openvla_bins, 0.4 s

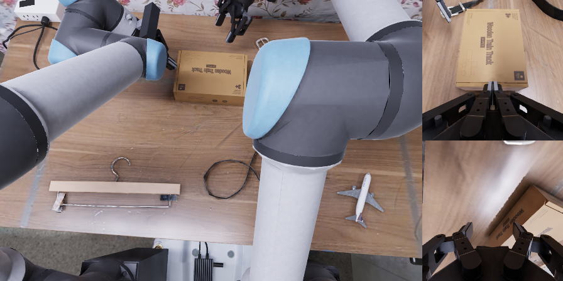R 40 -329 805, -37 53 77, 40 84 -38, 66. L -115 -215 758, 55 30 78, -8 95 -31, 1. Camera 748, 0 -31 -95

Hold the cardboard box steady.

128 128 127 128 128 128 199 128 128 128 128 128 128 0
